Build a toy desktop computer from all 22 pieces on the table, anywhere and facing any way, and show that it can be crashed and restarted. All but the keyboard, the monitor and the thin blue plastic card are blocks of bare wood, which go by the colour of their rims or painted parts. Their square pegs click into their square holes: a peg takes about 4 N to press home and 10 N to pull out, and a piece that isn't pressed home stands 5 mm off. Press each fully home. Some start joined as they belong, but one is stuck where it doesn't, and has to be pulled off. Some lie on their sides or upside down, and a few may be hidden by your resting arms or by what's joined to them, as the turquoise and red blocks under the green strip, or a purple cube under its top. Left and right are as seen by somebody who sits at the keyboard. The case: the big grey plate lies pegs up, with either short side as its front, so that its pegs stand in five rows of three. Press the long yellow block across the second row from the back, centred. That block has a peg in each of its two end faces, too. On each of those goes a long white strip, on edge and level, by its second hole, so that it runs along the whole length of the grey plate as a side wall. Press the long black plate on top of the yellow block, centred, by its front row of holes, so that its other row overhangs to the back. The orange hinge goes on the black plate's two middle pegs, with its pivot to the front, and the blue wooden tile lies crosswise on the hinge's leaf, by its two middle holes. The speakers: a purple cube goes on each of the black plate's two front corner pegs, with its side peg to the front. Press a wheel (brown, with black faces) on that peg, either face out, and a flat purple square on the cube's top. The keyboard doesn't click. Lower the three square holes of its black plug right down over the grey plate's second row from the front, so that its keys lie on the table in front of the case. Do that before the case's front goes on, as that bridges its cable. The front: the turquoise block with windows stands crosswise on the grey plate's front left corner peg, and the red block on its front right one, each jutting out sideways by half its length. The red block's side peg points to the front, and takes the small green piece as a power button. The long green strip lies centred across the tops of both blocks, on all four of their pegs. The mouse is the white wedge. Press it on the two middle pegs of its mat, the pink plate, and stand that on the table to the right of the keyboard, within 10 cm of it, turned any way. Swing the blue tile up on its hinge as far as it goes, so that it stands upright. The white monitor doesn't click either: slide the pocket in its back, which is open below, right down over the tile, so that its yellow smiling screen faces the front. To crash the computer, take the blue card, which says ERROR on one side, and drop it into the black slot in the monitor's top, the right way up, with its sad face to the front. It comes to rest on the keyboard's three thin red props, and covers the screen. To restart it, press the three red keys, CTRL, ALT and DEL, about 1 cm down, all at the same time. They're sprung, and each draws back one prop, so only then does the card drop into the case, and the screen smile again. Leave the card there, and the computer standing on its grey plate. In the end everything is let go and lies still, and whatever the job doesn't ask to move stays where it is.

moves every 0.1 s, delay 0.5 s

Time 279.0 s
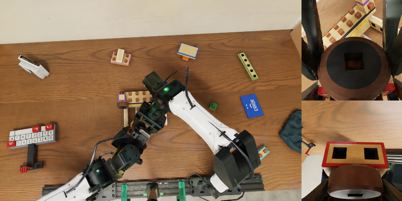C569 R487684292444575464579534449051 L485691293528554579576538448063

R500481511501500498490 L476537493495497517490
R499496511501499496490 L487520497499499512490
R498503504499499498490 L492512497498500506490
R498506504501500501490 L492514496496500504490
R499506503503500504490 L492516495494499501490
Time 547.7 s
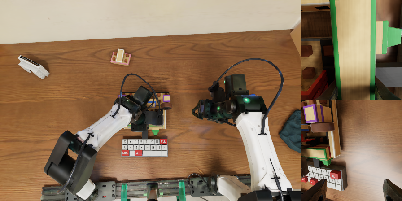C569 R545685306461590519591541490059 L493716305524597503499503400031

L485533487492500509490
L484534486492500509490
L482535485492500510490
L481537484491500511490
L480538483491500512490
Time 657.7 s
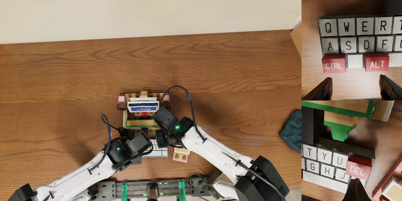C569 R512711284481598500597518516000 L478710272502599515600498500052

L501503506503501503500
L501503506502501503500
L501503506502501503500
L501503506503501503500
L501503506503501503500
L501503506502500503500
L501503506502501502500
L502503506502501502500
L501503506502501503500
L501503506502501503500
L502503506503501502500
L502503506502501502500
L501503506502501503500
R501505501 L501508506503500503500
R501510501 L501514506503500502500
R501515500 L501518506503500503500
R502516500 L499519505502501504500
R502515500 L500519505502501504500
R502514501 L499519505503501504500
R505513499499501498500 L497517502501500505500
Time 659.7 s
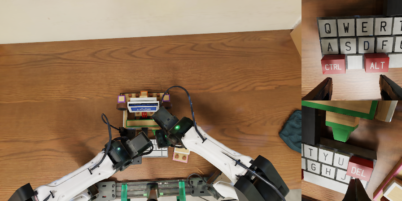C569 R511712284481598500597519517000 L478711272502599516600498500052

R508512496498501496500 L494515499499500506500
R508508496498501496500 L494512500499501505500
R510510494497501495500 L493513498499501506500
R512512493497501495500 L492513496498501506500
R513513492496501494500 L492514495497501506500
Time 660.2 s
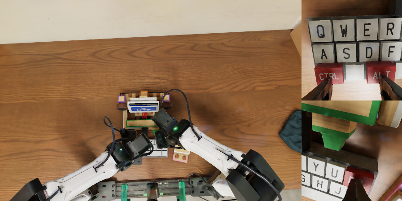C569 R511718284481598500597519517000 L478717273502599516600498500052

R514513491496501494500 L491515494496501507500
R513513492496501494500 L489517492496501507500
R513513492496501494500 L487518490495501508500
R513513492496501494500 L487518490495501508500
R513513492496501494500 L487518491495501508500
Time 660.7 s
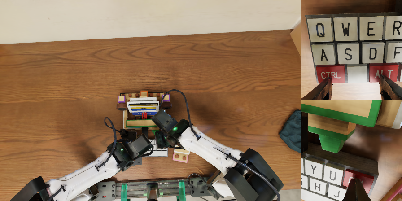C569 R511719284481598500597519517000 L478718272501599515600499500052

R513513492496501494500 L487518491495501508500
R513513492496501494500 L487518491495501508500
R513513492496501494500 L487518491495501508500
R513513492496501494500 L487518491495501508500
R513513492496501494500 L487518491495501508500
R513513492496501494500 L487518491495501508500
R513513492496501494500 L487518491495501508500
R513513492496501494500 L487518491495501508500
R513513492496501494500 L487518491495501508500
R506506497498501497500 L494508497498500504500
R498498502501500501500 L501498502502499499500
R497483503 L503484504
R497469505503500502500 L504471504502500498500
R497452499506502504500 L505455508505499495500
R496440493509503507500 L507442513508497490500
R504434493511505508500 L500435518510496487500
R510433496511507508500 L492434523510495487500
R522436503512507508540 L482439526509496489540
R530439510512507508540 L477444528509498490540
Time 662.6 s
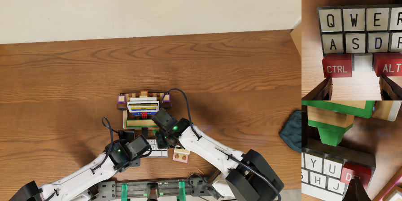C569 R512715283482598498597518517000 L476714270500599514600500501052

R533450515511506507540 L478456526509501492518
R531459515511503506540 L481465523508503493500
R527468512509500504540 L485474519507505495500
R528472512509499505524 L483477520507505495500
R529474513510499505509 L481479521507504495500
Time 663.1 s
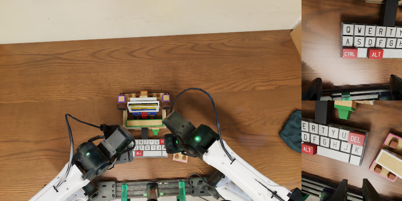C569 R519693279475597507596524513027 L469691274511597522598486511083

R521479509509497504500 L487482518507505496500
R517483508508496504500 L489486517506506496500
R516487507507496504500 L489489517506505496500
R517489507507498504500 L488490517506503496500
R511490505506497504500 L491491515506504497500
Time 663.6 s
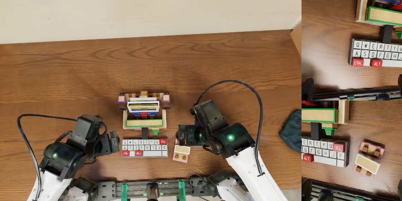C569 R534682285473594519596527504090 L458681280518594529596476516092

R508492504506497504500 L493493515506503496500
R506495503506498504500 L495495514506503495500
R505497502506499504500 L496498513505502495500
R504498501505500504500 L497501510504502496500
R504498501505500504500 L496501509503502496500
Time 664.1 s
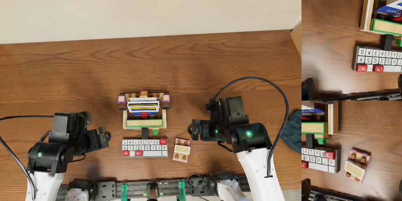C569 R543680290470592525595530503091 L451680284524592532594470517092

R504498502505501504500 L495501509504501496500
R504498502505501504500 L495501510504501496500
R501497500504500503500 L498500508503502498500
R499496499504499502500 L499499507503502499500
R498495499503499502500 L499499507502502500500
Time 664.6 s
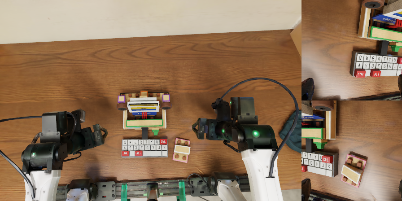C569 R547680291467590529594534503091 L449679286529588537591463516092

R498494500503499501500 L498499507
R498495500503499501500 L498499507
R498495500503499501500 L497499507
R498495500 L497499507
R498495500 L497499507
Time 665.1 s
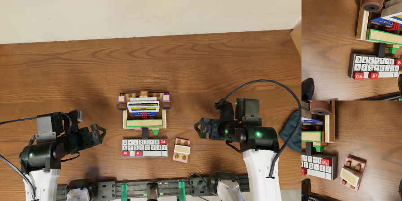C569 R549681292465588531593536502091 L448680287533586539590459516092

R498495500 L498499507
R498495499 L498499507
R499496499 L497499507
R499497500 L497499507
L498499507
L498499507
L498499507
L498499507
L497499507
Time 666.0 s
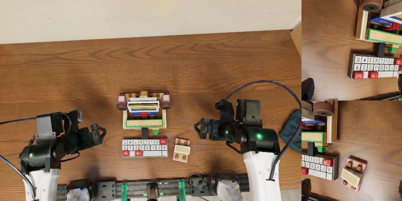C569 R549680292464587533593537504092 L448680287533586539590458516092

L498499506
L498499505
L498498505
L498498504
L498498504
L498498504
L499498504
L499498504
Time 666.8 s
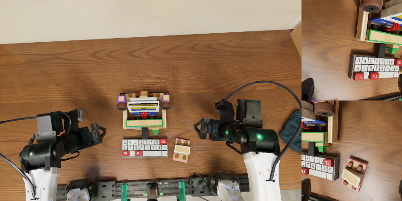C569 R548680292464587533593537504092 L448680288533586539590459515092

L499498504
L499498503
L499498503
L499498503
L499498503
L499498503
L499498503
L499498503
L499497502
L499497502
L500497502
L500497501
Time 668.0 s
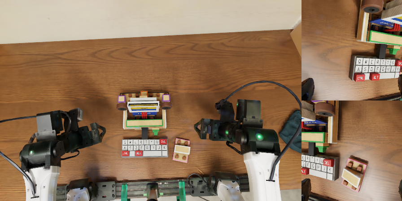C569 R548680292464587533593537504092 L447680288533586539590459515092

done
